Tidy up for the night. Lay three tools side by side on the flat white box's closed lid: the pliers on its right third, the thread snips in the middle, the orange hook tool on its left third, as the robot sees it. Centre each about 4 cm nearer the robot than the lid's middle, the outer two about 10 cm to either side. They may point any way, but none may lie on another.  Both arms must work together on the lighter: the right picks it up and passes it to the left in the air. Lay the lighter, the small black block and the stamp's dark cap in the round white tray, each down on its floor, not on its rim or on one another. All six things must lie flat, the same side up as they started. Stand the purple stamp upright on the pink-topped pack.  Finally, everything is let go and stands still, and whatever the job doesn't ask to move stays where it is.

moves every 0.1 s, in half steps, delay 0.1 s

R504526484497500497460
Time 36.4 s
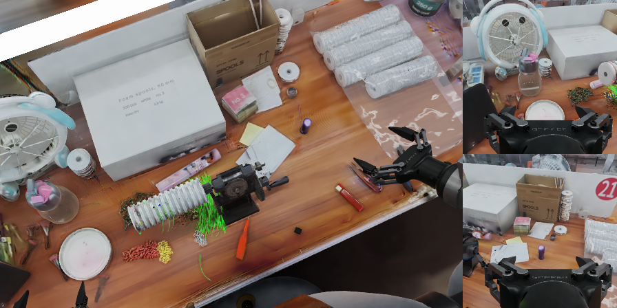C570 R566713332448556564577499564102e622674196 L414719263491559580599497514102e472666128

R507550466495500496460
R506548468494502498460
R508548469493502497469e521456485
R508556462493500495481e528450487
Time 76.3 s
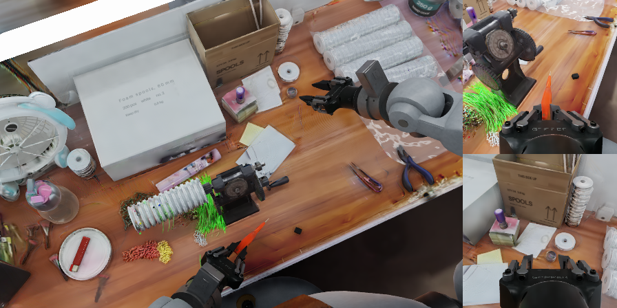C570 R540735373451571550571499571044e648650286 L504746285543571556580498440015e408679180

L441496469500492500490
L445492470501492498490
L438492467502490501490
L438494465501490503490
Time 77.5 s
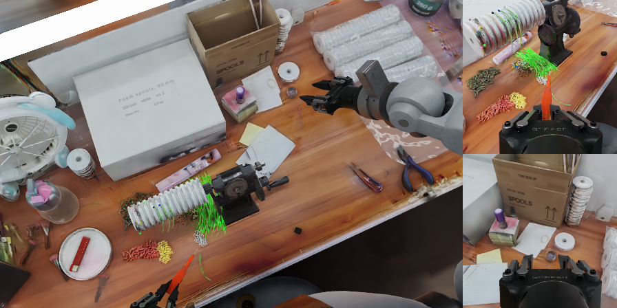C570 R541735373451571550571499571044e648649287 L466742264531569565591498458015e390626175

L434498466497490501490
L434492476497488501490
L430486488499488502490
L433486491500488500490
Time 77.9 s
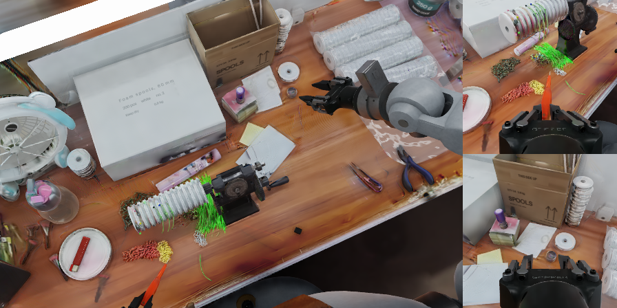C570 R540735373451571550571499571044e648649287 L453740259526569567594498466015e389611182

L439480508500486500490
L442474527499486502490
L451468537502488501490e506458524
Re500490506 L464464548504488500490e505466519
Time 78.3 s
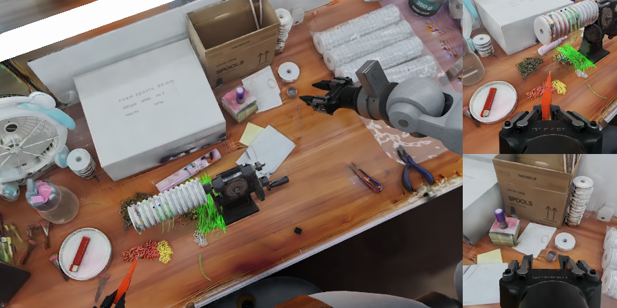C570 R540735373451571550571499571044e648648287 L439736261518570569597498477015e390601186

Re500488506 L474466554502490501490
L481466559500490500490
L482464564503490499490
L485464565503492499490
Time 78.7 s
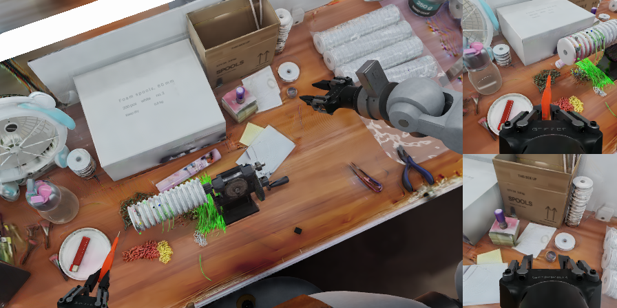C570 R540735373451571550571499571044e648647288 L433730272511569571599498486015e391597187

L483466564502492501490
L488468568504492500490
L489470571503490499490
L488472570502490501490
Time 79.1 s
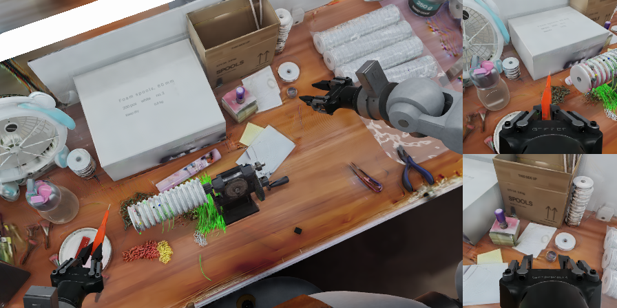C570 R540735373451571550571499571044e648647288 L430724284507569572600498493015e391600184

L489474573504490501490
L492480574503488499490
L492480574503488499490
L494484575502488501490
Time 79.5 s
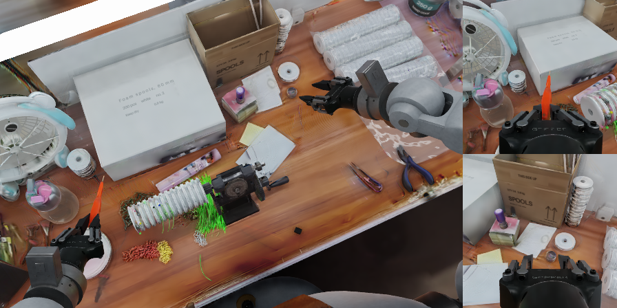C570 R540735373451571550571499571044e648647288 L428721296501569572600498500015e389614179

L497486578502488501490
L501484580503488497490
L502490578503488499490
L506500573500488500490e521598579
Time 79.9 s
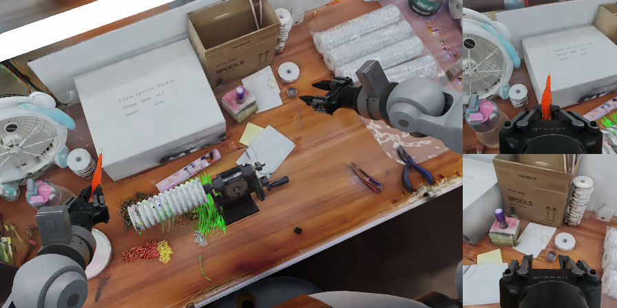C570 R540735373451571550571499571044e648647288 L428718313494569572600499509015e396657177

L511504571498490499490e512568586
Re500490506 L508506572498490499490
Re500490506 L510510573498490499490
L510514568498490499490e512532586
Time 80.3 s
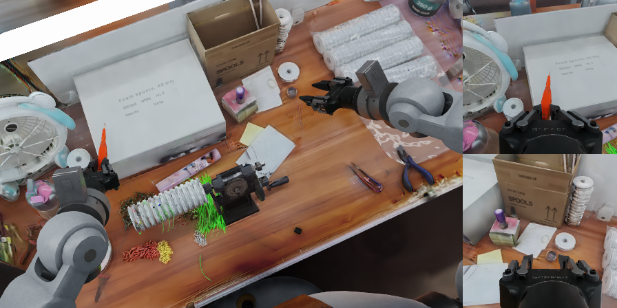C570 R540735373451571550571499571044e648646288 L430719328489570570599498517015e400674193

R501506503500500500505 L505532558500492500490
R500512504500500500505 L502550550500494500490
R500514506 L501550537e501502541
R499532513 L498534521e485480526
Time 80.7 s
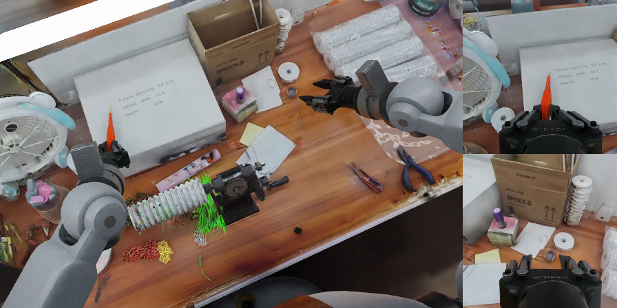C570 R541736374451571551571498571048e647647289 L431726339486570570598498522015e403679206

R498550521 L495526507
R501562524 L498518499498500499523
R501562526 L500504500498500499523e483474511
R502538518 L503470493500500500518e472460511
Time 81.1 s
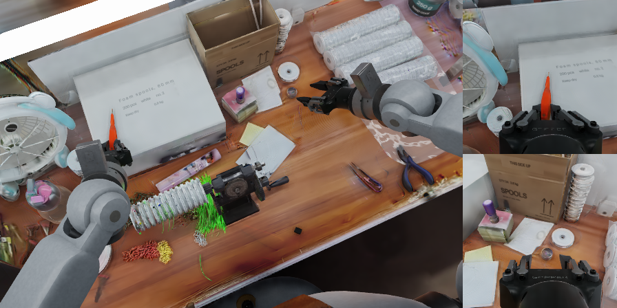C570 R541744377451571550571499571049e645652290 L431730341485571569597499522017e401677208

R500512506 L498440484501500503505
R499498504 L506450490
R497498503 L496458481504504500500
R497498503 L484462470506506500500e463434464
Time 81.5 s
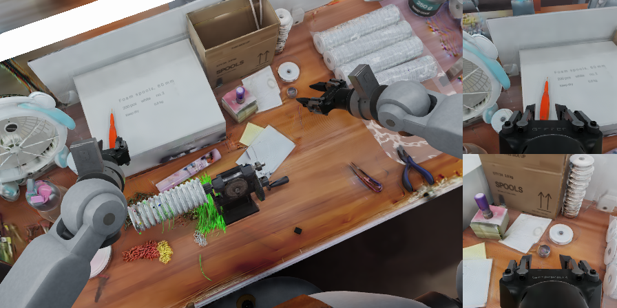C570 R541749379451571550571499570049e643655291 L432723338485571569597498522035e397671209

L484462470506506502500e463426462
L492470476504506501500
L495482479504506500500
L490490481506504500500
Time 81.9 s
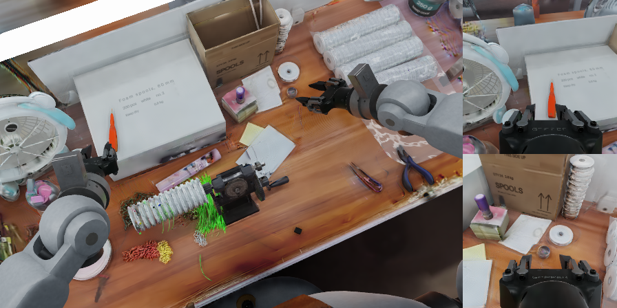C570 R541749380451571550571499571049e643655291 L428716332488568572598498518035e391659201

L491494486504504501500
L494494489502504501500e489468483
L493494491e491468486
L494496489502502501500
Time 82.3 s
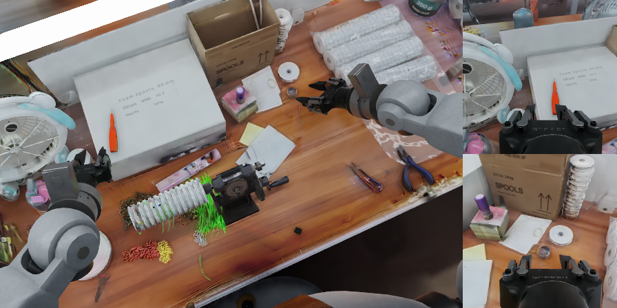C570 R541749380451571550571499571049e643655291 L426715329489566574599498516035e389653196

L497496490504504500500
L495496492
L497500490
L501498496
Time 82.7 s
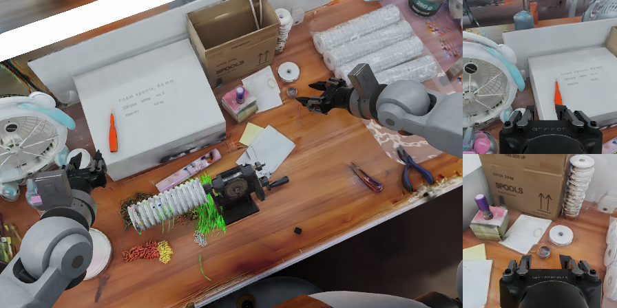C570 R541749380451571550571499571049e643655291 L424714328490564576599498515035e388649193

hold
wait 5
R483520515
R467540530
R471538525
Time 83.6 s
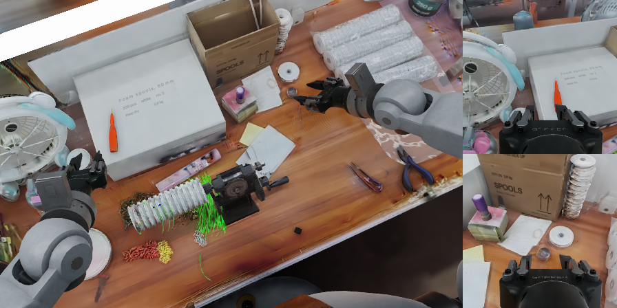C570 R538751382451571550571499571049e641658292 L425714327490564576599498514035e388649192

R487536516
R494542515
R495530507500500500460
R499510502500500500460
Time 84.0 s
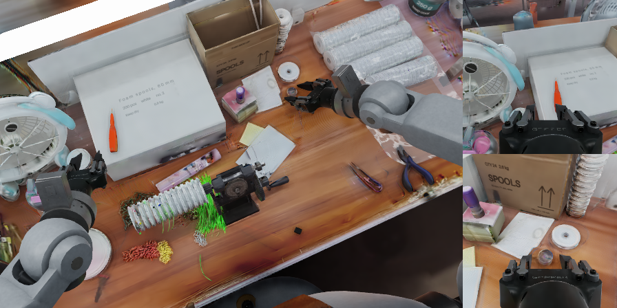C570 R535759385451571550571499571043e636664295 L424714327490564576599498514035e388649192

R503500503500500500462
R502500501500500500475
R502500501501502498475
R502500501501500498475
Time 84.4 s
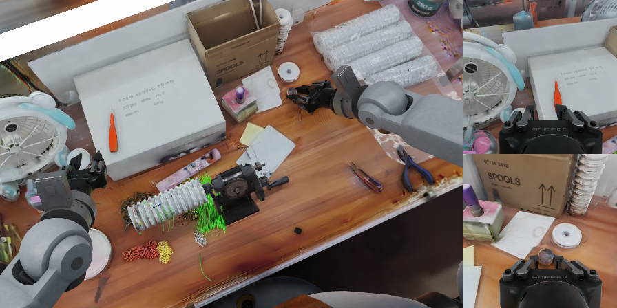C570 R535759385451571550571499571025e635665295 L424714327490564576599498514035e388649192

R499478497
R502456501
R500432506
R498426506
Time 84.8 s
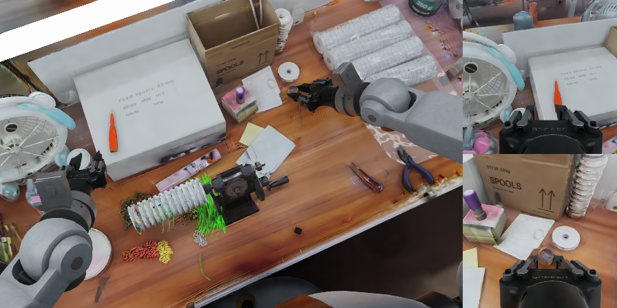C570 R535754384451572550571499571025e637663295 L424714327490564576599498514035e388649192

R499452504
R500480504
hold
hold
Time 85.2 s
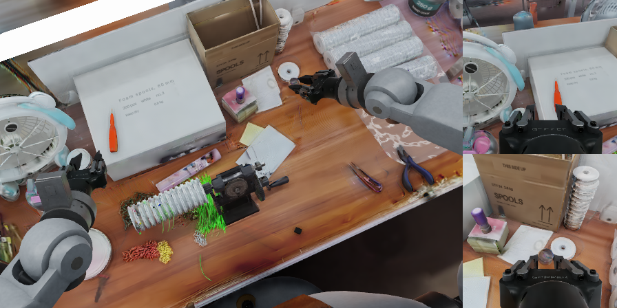C570 R535747385451571550570499571025e639659295 L424714327490564576599498514035e388649192

R487478484502500501490
R472456468501498503490
R464452460501494503490
R467452464502494501490
R466450461501496503490
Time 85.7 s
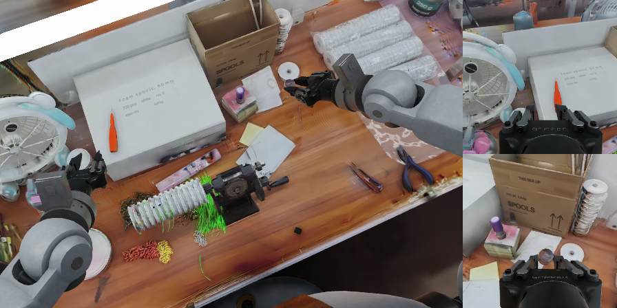C570 R531741380449570550570499572025e640658294 L424714327490564576599498514035e388649192

R461446461503494503490
R460450461503494503490
R455452461503494503490
R454452463504494501490
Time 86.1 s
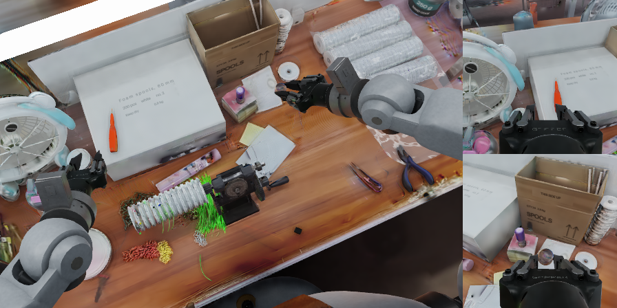C570 R523730371447569549567499574025e641655294 L424714327490564576599498514035e388649192

R448458463501494503490e492498516 Le497488501
R440462462501494503490e485502522 Le497488503
R442468462502494501490
R435474464501494503490
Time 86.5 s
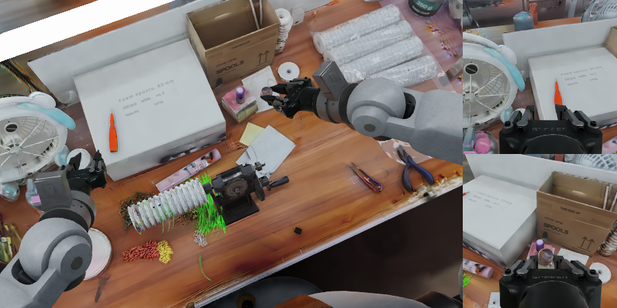C570 R513723365445568548565499576025e639656296 L424714327490564576599498514035e388648193

R430480466499494502490
R432482465498492499490
R430486471498492499490e456514541
R427494474e450512547
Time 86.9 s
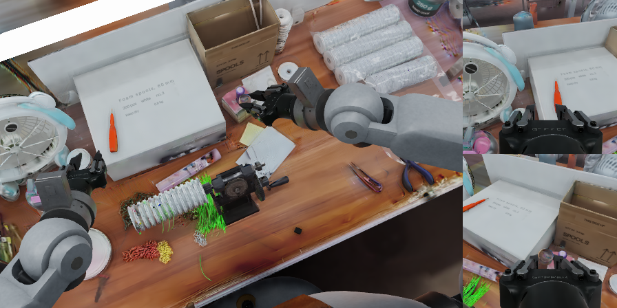C570 R500719358443569545562499579025e632662301 L424714327490564576599498514035e388648193

R430498477500494500490
R428502476500494500490
R430504481499496497490
R430506477498494499490e438508543
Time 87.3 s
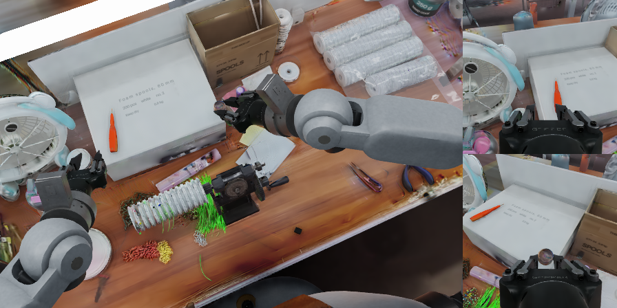C570 R486719353442569543559499581025e622666309 L424714327490564576599498514035e388648193

R428504481500494500490e440498543
R432506482
R429504479499496497490
R431514479497494497490e434500532
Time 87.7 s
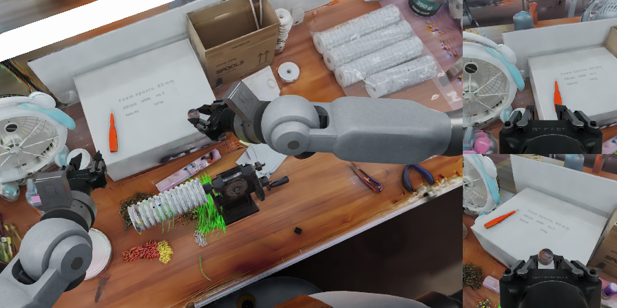C570 R472720349441570541556499583025e609668316 L424714327490564576599498514035e388647193

R430518486e435490535 Le497488501
R437522491501496498490 Le497488503
R451534494
R467546502
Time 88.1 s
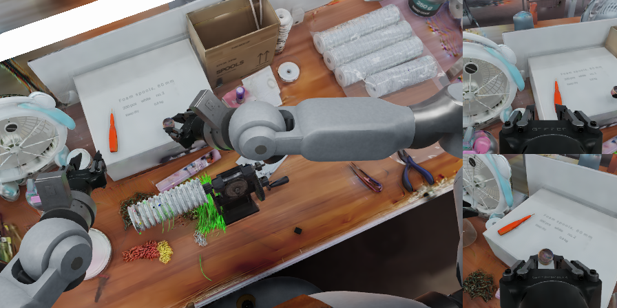C570 R459723346441571538554499584025e597669321 L424714327490564576599498514035e388646193

R486546503e480480518
R496536499e489468522
R500514504503498499514
R501506503501500498511
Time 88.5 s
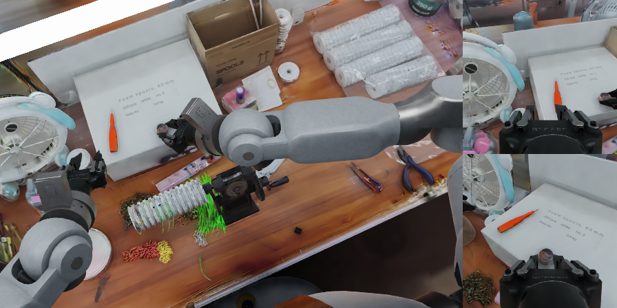C570 R456730346440571538553500585026e593667324 L424714327490564576599498514035e388646193

R503504503501500498508
hold
hold
hold
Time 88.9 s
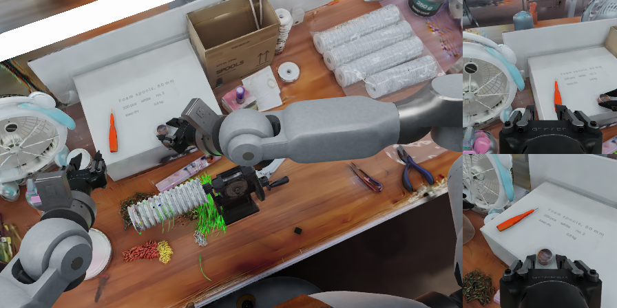C570 R456731346441571538553499585035e593666324 L424714327490564576599498514035e388646193

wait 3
R506470496
R514442491
R510442495
R528456500501502503500e532450512
R553464501501504503500e552440510
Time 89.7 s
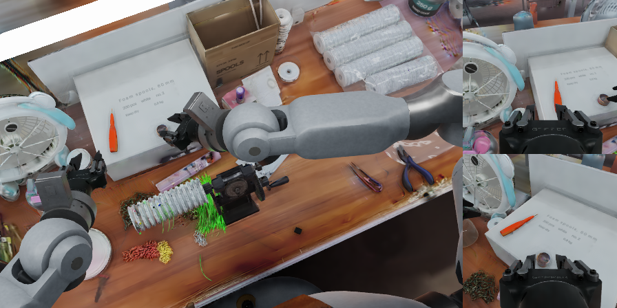C570 R459723345441571538553499585035e596663325 L424714327490564576599498514035e388646193

R555464507
R559484504501502503500 L520506508498510499515
R566494506500502504500 L542510519497518501515
R570504508501504503500e568468479 L546508524497518501510
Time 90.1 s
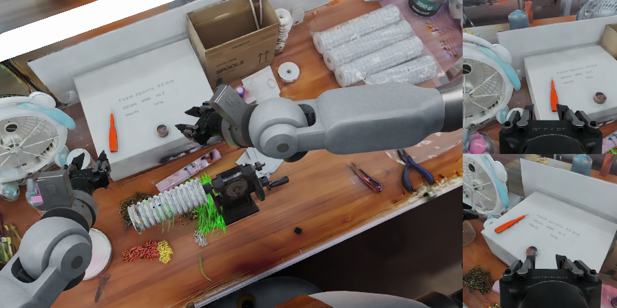C570 R470717347440569540555499584035e607654324 L427715328494565576600498510044e388647195

R571504506501504503500e565466476 L554510526496520500500
R571500506503504503500 L557510529496522500500
R569500510 L556510526496522500500
R565504504499502502500 L552510527496520500500
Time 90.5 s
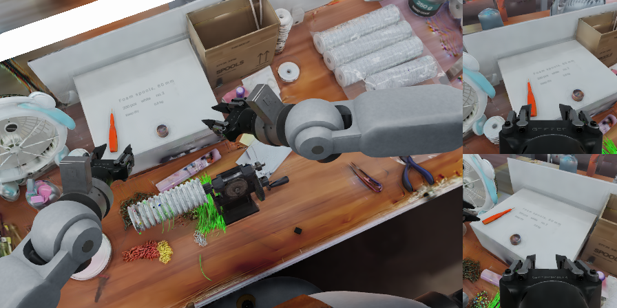C570 R484717349440567543557499582035e620649318 L439717333505567574600498494050e388651202

R562502507501504503500 L550510526497520501500
R556504505 L543510523497518501500e499494542
R542502501499502502500 L532510517497512501500e497486540
R525500501 L517504511499506502500
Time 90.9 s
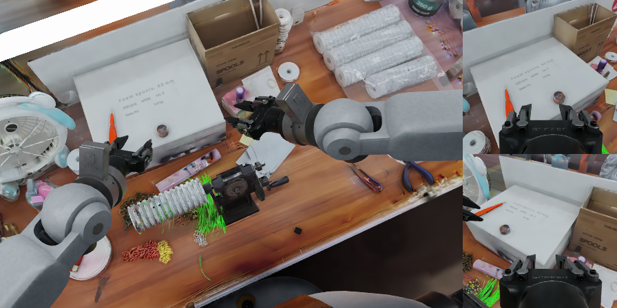C570 R495717351439566545559499581035e630645312 L449719338515569571598498481050e389653209

R522502500 L519506507498506499500
R520502499502502501500 L520504510498508499500
R523502501 L517502511499508502500e496482526
R519504496 L513504510499506502500e494476526
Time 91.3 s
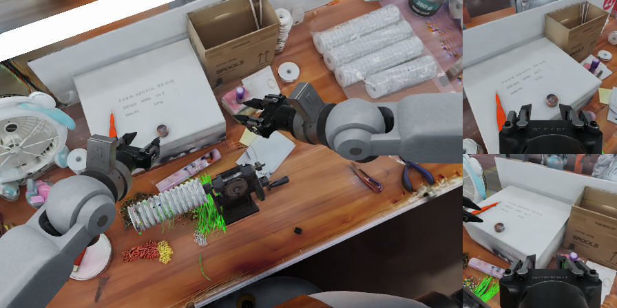C570 R499717352440565546560499580035e634643309 L453719339518570569597498477050e389652213

R515502499 L512504507
R513502499 L513504505498504499500
R511502498 L512502507500504500500
R511502498 L510502508499504502500e496480520
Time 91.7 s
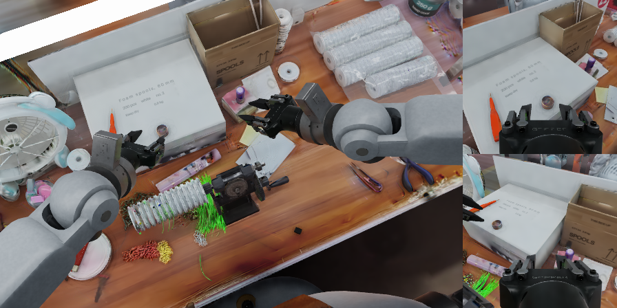C570 R503718352440565546560499580035e636642307 L455720340521570568596498473050e388649217

R511500498 L511504504e496474522
R507500498 L505500504
hold
hold
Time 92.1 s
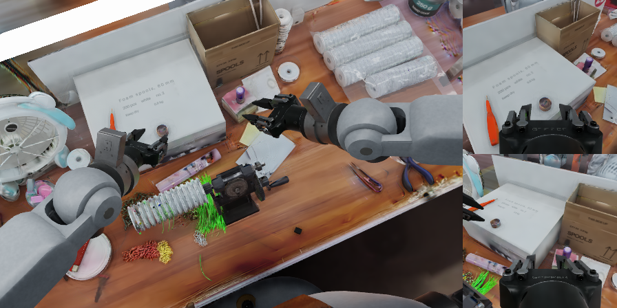C570 R504718352440565546560499580035e637641306 L457720341521571567596498471050e388646220

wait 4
L508522518
L514544536
L510540525
L499536513
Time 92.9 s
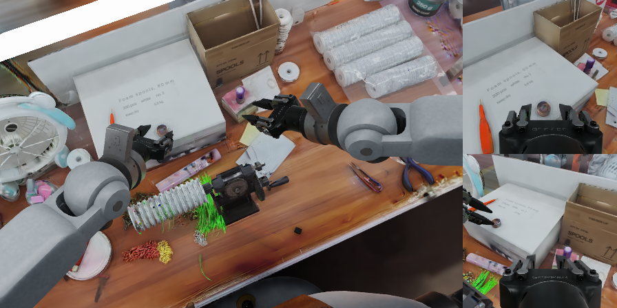C570 R504718352440565546560499580035e637641306 L459725345521571568596498471050e389649225

L502538511e504496519
L503530503498502499460e502492516
L498510499500502500460
L496500500500500500462
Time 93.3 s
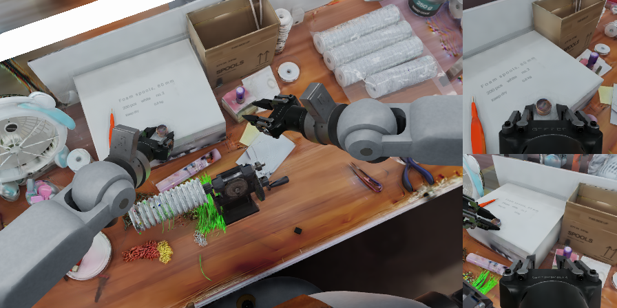C570 R504718352440565546560499580035e637641306 L460731347522571567596498471032e390649228

L499502497500500500476
L499502497500500500476
L499502497500500500476
L499480497
L499458497
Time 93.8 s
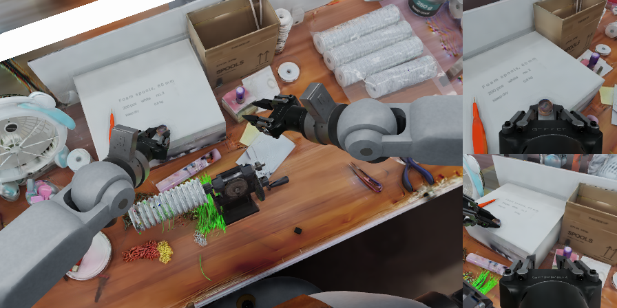C570 R504718352440565546560499580035e637641306 L459730347522571567596498471025e390649228

L500432504
L502426505
L502452505
L501482503e497482503
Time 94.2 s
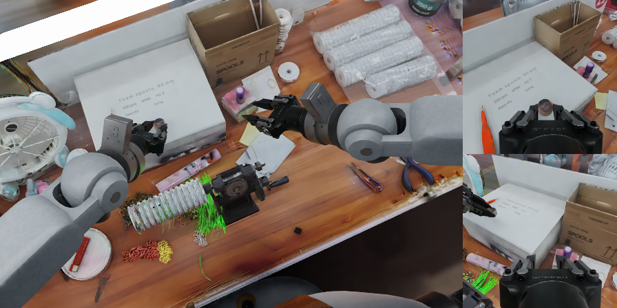C570 R504718352440565546560499580035e637641306 L459719347522571567596498471025e389645226

Le499486504
hold
hold
hold
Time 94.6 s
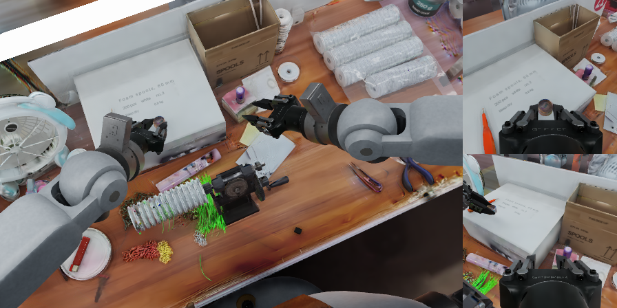C570 R504718352440565546560499580035e638641305 L459718347522571567596498471025e388643226

hold
R524508494499506502513 L478496479
R549516489500510500513 L458496458
R558522484499508497509 L454498452
R558520484498508499500 L463498451
